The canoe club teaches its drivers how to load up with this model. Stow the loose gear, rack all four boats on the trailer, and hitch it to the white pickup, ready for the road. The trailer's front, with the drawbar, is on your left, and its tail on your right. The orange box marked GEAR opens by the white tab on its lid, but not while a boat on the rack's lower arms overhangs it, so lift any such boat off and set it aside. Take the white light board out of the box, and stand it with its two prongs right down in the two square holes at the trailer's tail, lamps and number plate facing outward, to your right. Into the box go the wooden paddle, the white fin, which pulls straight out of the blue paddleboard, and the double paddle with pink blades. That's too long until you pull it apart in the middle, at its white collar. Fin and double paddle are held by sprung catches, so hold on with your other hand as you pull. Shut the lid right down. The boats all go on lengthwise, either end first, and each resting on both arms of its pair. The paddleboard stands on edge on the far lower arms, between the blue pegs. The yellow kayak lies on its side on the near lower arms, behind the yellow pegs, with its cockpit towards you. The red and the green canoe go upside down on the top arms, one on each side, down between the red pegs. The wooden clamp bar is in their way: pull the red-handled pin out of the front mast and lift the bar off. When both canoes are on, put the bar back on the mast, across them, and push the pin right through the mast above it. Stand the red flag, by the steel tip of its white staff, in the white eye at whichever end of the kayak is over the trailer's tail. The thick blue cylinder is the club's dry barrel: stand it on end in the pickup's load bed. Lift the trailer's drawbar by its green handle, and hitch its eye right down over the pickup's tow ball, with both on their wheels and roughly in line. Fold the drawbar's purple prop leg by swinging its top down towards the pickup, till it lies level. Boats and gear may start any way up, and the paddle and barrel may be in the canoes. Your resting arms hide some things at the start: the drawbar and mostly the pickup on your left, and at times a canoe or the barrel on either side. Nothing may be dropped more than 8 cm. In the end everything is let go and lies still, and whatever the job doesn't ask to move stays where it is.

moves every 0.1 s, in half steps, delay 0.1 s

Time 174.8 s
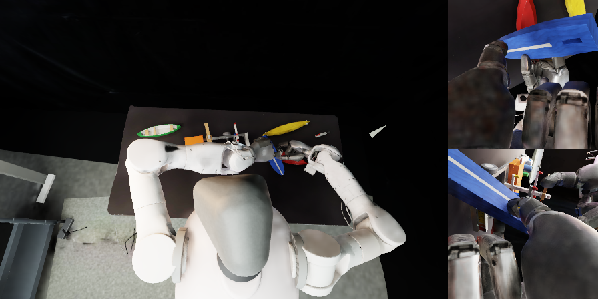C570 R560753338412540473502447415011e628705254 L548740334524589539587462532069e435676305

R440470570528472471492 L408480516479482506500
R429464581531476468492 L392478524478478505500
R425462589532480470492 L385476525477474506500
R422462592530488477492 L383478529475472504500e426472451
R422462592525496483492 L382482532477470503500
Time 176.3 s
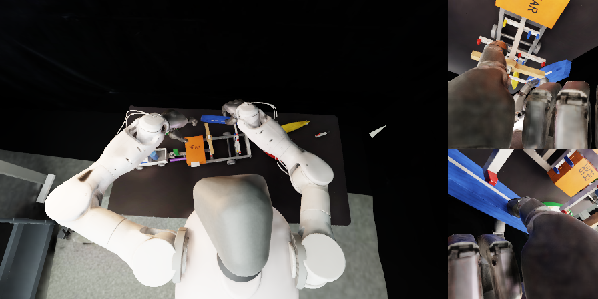C570 R500751381478598498512500401011e577702300 L458731355520598494531499595069e393671269

R473524475499486473492 L380510518493466488500
R480516478500490480492 L380510518493466488500
R491508489500494490492 L391510514497468490500
R498502497 L400510512498472491500
L431506509499480493500
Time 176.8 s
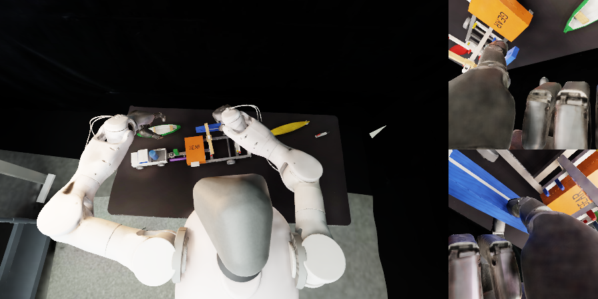C570 R494756376496600497521497402011e569700301 L426734360532595497500503600069e389673260

L457504506500488497500
L480504503
L496502501
L500500500
hold
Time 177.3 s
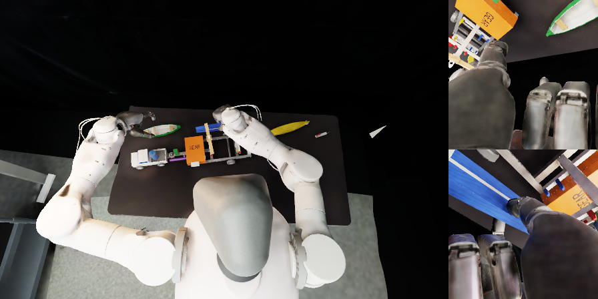C570 R494756376497600497521497402011e570700301 L418734362534594500492503600069e388673258

hold
R503498488502502499492
R507498474
R510498464503502500492
R512498460
R510500464
R506500469
